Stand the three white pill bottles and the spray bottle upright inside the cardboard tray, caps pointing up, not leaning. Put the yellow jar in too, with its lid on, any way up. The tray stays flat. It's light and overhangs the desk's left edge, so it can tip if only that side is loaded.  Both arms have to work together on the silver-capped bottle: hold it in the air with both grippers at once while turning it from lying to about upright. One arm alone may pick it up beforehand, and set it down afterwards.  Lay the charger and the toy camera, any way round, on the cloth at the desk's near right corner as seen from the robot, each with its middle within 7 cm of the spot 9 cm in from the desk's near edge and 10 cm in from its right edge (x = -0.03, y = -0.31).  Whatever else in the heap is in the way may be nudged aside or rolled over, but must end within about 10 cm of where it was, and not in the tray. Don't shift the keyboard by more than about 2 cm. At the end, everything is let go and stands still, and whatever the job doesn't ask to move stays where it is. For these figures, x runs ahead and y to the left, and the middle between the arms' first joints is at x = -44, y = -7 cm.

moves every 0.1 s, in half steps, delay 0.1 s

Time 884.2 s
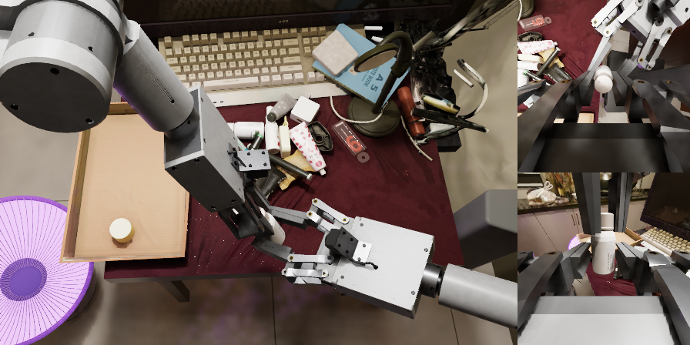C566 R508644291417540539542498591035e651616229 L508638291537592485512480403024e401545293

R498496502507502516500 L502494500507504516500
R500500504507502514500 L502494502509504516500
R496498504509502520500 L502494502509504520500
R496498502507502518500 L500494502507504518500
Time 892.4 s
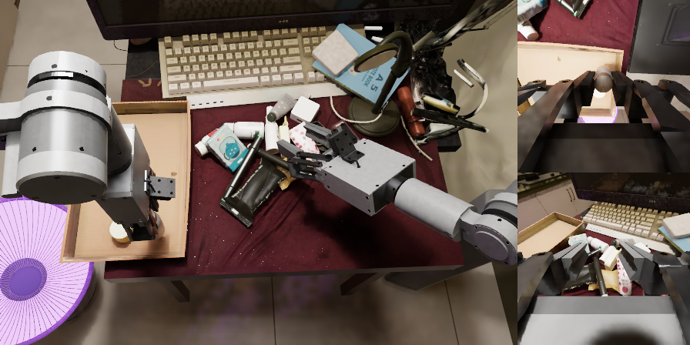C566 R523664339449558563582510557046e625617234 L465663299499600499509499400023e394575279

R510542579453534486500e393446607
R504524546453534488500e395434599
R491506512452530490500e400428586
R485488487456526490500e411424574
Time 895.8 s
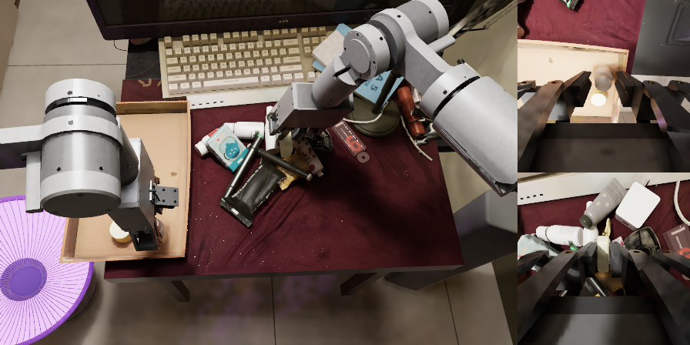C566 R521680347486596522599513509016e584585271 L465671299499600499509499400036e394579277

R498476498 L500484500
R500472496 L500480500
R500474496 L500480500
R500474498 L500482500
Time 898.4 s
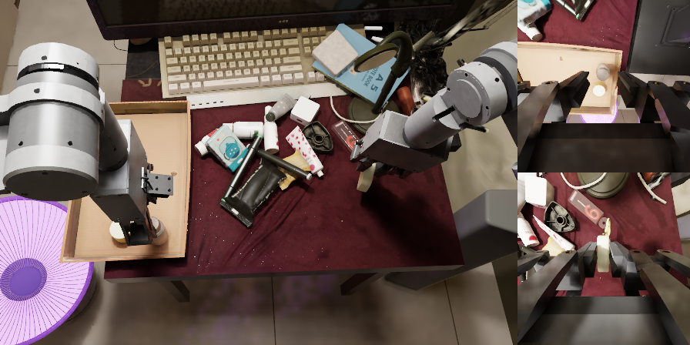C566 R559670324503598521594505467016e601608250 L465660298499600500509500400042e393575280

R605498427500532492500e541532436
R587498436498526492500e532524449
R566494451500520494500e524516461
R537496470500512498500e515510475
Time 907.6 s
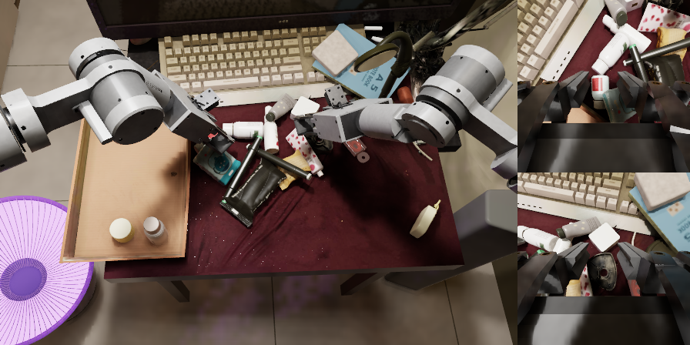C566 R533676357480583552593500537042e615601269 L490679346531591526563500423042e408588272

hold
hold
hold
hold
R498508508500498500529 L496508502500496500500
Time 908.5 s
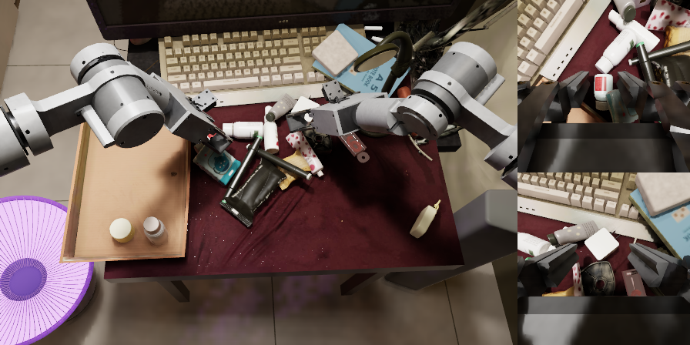C566 R533681361479583552593500537070e613599271 L488682347530591527567500425042e408589271

R493520516 L487508487
R493518514 L494512496
R491518514 L502514502
R494516510 L506514504
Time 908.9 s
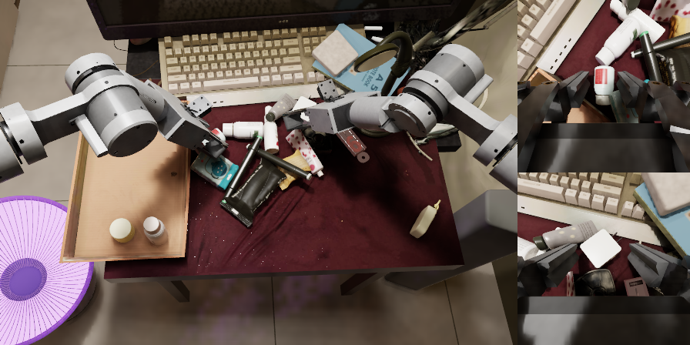C566 R532684364479583552593500538070e610598272 L487684346530591528567500426042e406590270

R494512508 L506516504
R496506504500500500495 L504508502500500500495
R498500500500500500495 L502502500500500500495
R500500500500500500491 L502500500500500500491
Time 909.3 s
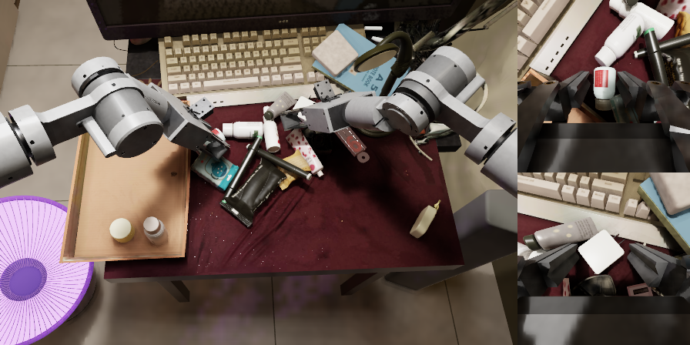C566 R531686365479583552593500538067e607597272 L487686347530591528567500426039e408590269

R500500500500500500491 L500500500500502500491
R500500500500500500491 L500500500500502500491
R500500500500500500491 L500500500500500500491
R500500500500500500495 L500500500500500500495
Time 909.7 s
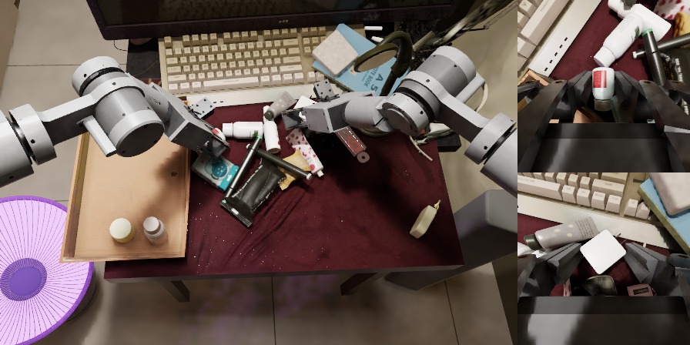C566 R531686365479583552592500538061e607597272 L488686347531591527566500425031e408590270

R500500498500500500495 L500500500500500500495
R500490494500500500495 L502490502500500500495
R500478490500500500505 L502480504500500500505
R502480490 L502478504
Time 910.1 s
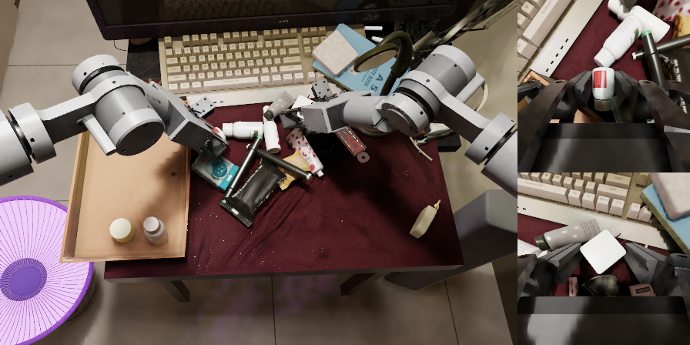C566 R530684364478582553592499539061e608597272 L488684347531591527566500425031e408590270

R500486490 L502478504
R498488490500500500505 L502474504
R498488490 L502472504
R499486488500500500505e501510488 L502472504
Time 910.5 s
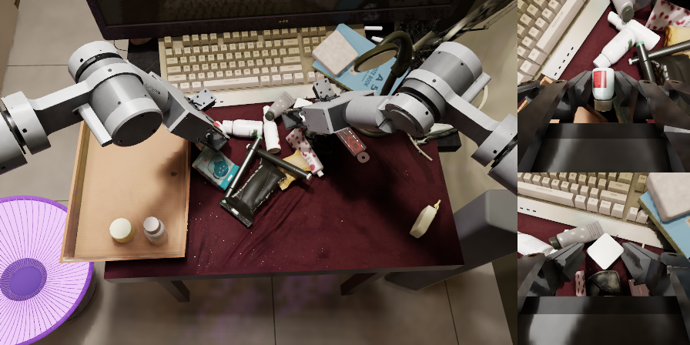C566 R530681362478582553592499539052e609598272 L488680347530591527566500425031e407588271

R500500500500500500505 L500500500
R500500500 L500500500
R498494496500500500505 L500494500
R498498498500500500505
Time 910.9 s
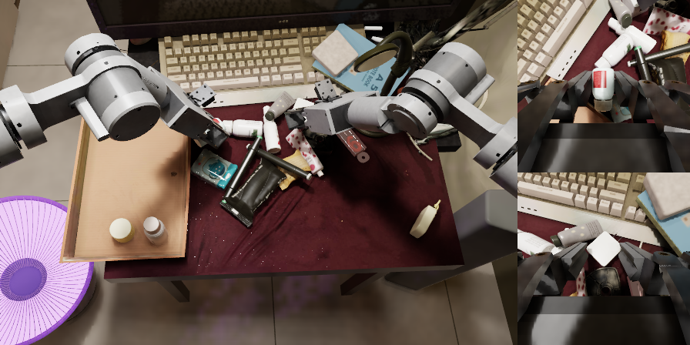C566 R530679361478582553592499539045e610599270 L488677348531591527566500425031e407588272

hold
R500500500500500500505
R500490500500500500529 L500488502
R500484500500500500530 L500476502
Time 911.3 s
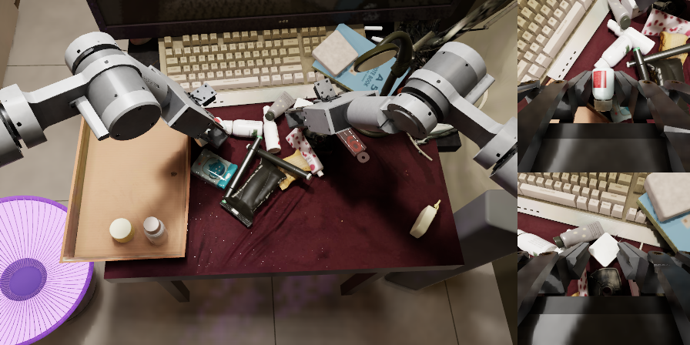C566 R530679361478582552592499539047e610599270 L488676348530591527566500425031e407587272

R500482500500500500523 L500472502
R502480500500500500506 L500472504
R502484500 L502480504
R500494502 L500486502
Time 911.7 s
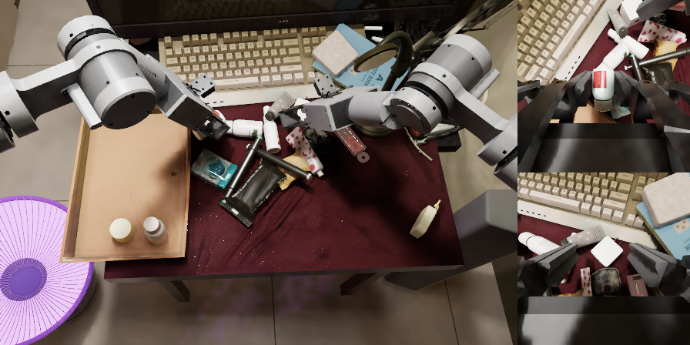C566 R530675361478582553592499540069e610599271 L489671349530591527566500425031e406586273

L498490498
L498492498
L498492500
L498492500
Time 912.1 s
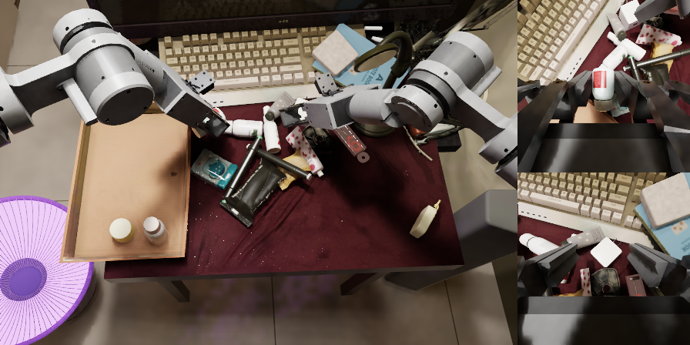C566 R530675361478582553592499539069e610599271 L488669348530591527566500425031e405585274

L498494500
L500494500
L500494500
L498496500
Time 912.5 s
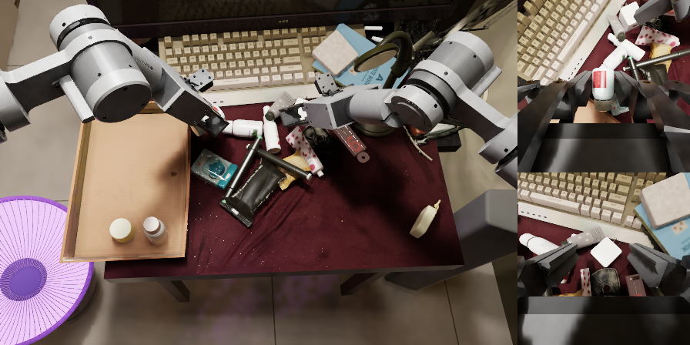C566 R530675361478582553592499539069e610599271 L488668348530591527566500425031e404585274

L498496500
L500494498
L500494500
L500496500
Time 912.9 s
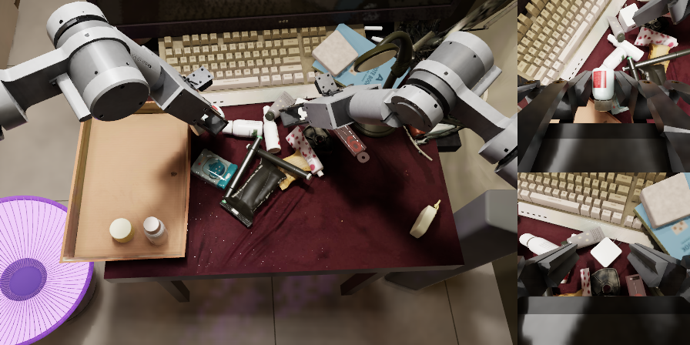C566 R530675361478582553592499539069e610599271 L488667348530591527566500425031e404585274

L500496500
L498496500
Re496506492 L498494500
Re496506492 L498496498
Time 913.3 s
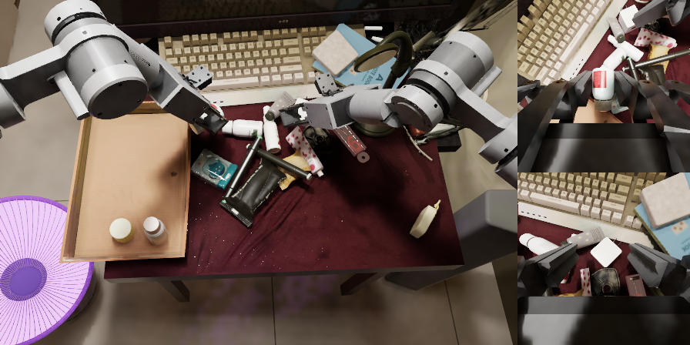C566 R530675362478582553592499539069e610599271 L488666348530591527566500425031e404584274

L500496500
hold
hold
hold
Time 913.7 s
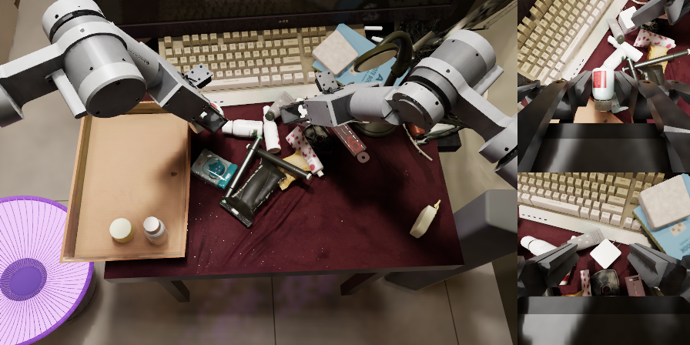C566 R530675362478582553592499539069e610599270 L488665348530591527566500425031e404584275

hold
L488508493505510512500e504500500
L457526484518536545500e516496505
L421528486532564580500e530490509
L402500504539576600500e538488510
L409464520541574604500e542488508
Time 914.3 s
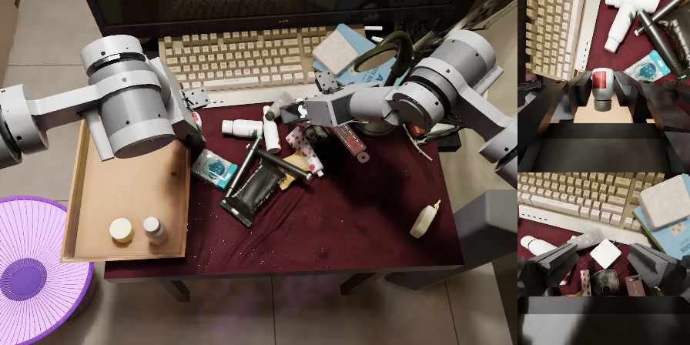C566 R530675362478582553592499539069e610599270 L474669346502593537529535411031e407583276

L439438527536562588500e538490506
L469450519524538555500e522494503
L492476508511514521500e508496502
L500496502
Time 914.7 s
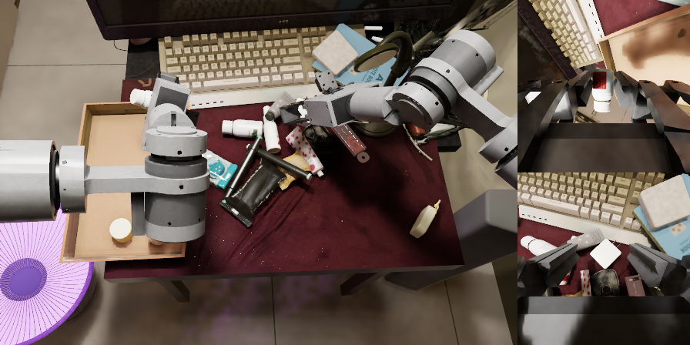C566 R530675362478582553592499539069e610599270 L463660351475575561471554421031e414581277

hold
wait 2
L490504504502504506500e496502498
L463514518509514522500e488510493
L434524533518528541500e479518487
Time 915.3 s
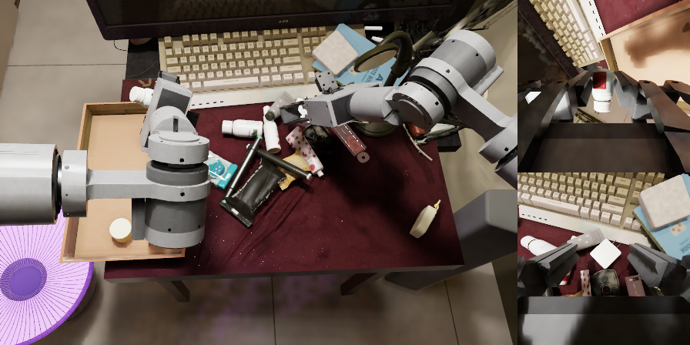C566 R530675362478582553592499539069e610599270 L461660352474572564465555424031e413581276

L418532534521542557500e467528478
L425536527523552567500e463532474
L442544509521558573500e463532470
L458552490515560573500e461532468
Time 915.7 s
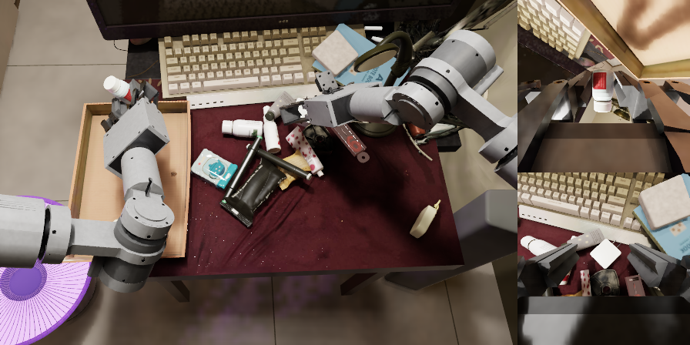C566 R530675362478582553592499539069e610599270 L444667359474544586417534457031e406587272

L477554475509556562500e463528470
L485550467506546550500e469522477
L493534474503528530500e481512485
L496514490501512512500e492504494
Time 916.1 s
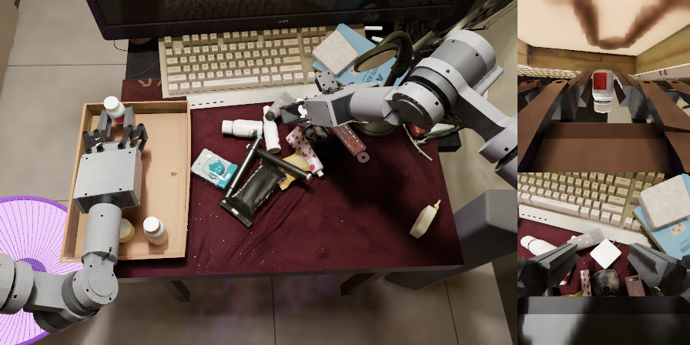C566 R530675362478582553592499539069e610599270 L441676354489533594401503487031e400592267

hold
hold
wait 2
R502512500 L500506500
R504524500 L500510498
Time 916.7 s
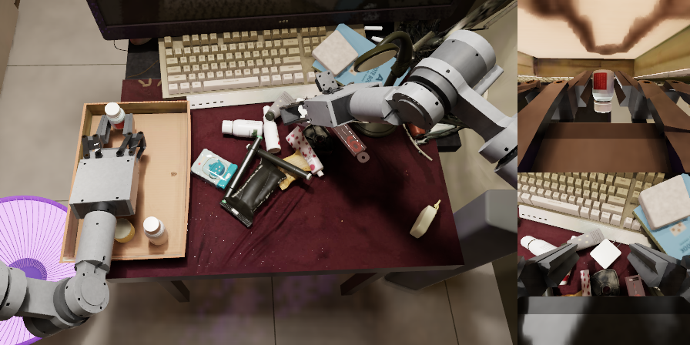C566 R530676362478582553592499539069e610599270 L440677354490532594400499490031e400593266

R504528500 L502512498
R504528500500498500500 L502514498502500498500
R504528502 L500514498
R502518502 L500512498
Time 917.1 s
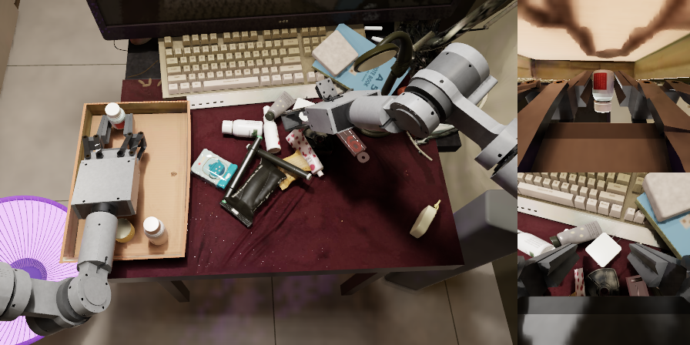C566 R531681362478582553592499539069e609600269 L441679354491531594400500490031e401594265

R498516506 L500510500
R496518510 L500510500
R494514510 L500510498
R494510510 L500510498
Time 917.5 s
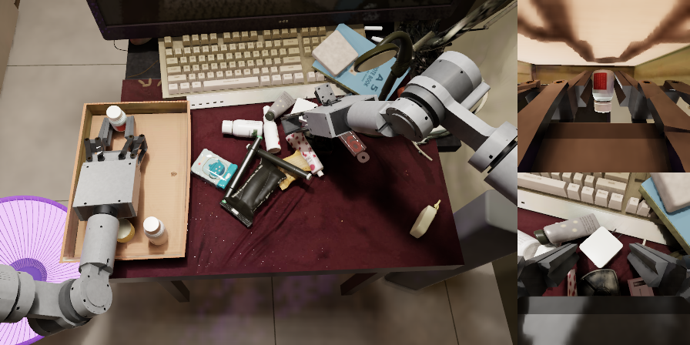C566 R531686363478582552592499539069e608599269 L441681354491531595400500490031e402595264

R498504504500498502494 L500506500500500500514
R498500500500498502494 L502502500500500500513
R500500500500500500488 L502502498500500500510
R500500502500502500488 L500502498
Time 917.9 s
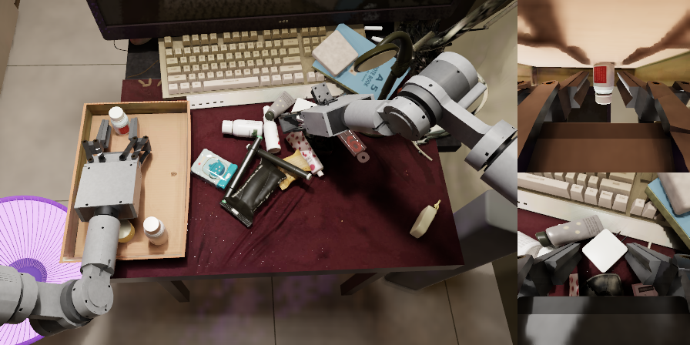C566 R530686363477582552591500541062e607599270 L441682354491531595400500490042e403596263

R500500500500500500488
R502500500500500500488
R500500500500500500494
R500500500500500500494
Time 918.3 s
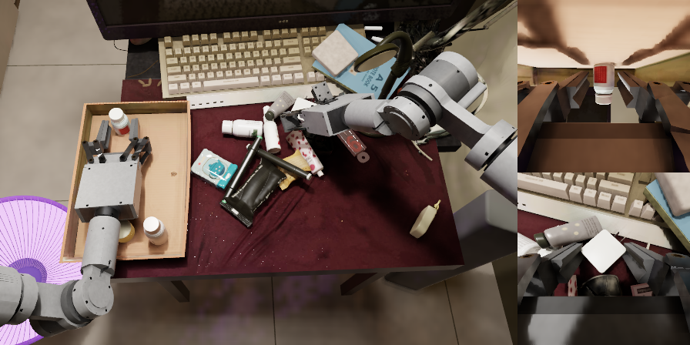C566 R530686364477582552591500540057e607599270 L441682354491531595400500490042e403596263

R500492500500500500494 L500492492
R500486500500500500504 L503484482
R500490502 L501486486
R500486500 L501486488
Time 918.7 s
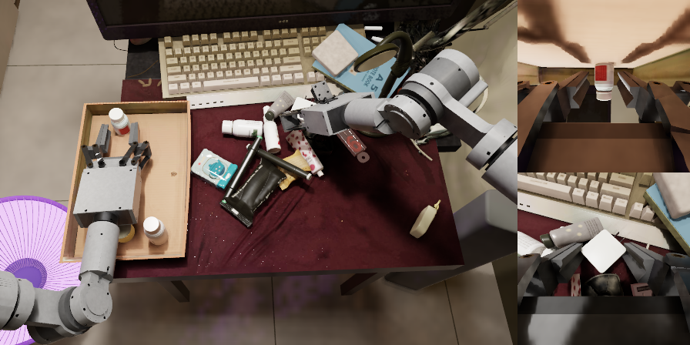C566 R529685363477582552591500541057e607599270 L441681350491532594400500491042e402595263

R500480498 L501482482
R502486500 L501486486
R500486492 L498484494
R497482484 L500476496
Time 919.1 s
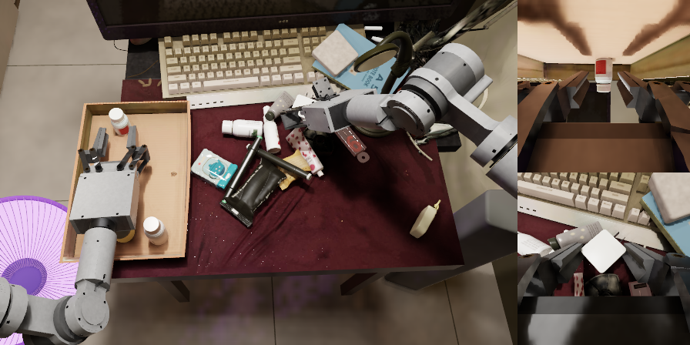C566 R529681363477582552591500541057e609599270 L441678348491532594400500491042e399594264

R497482480 L500474498
R497482480 L500474498
R497482482 L500476498
R497482482 L498476498
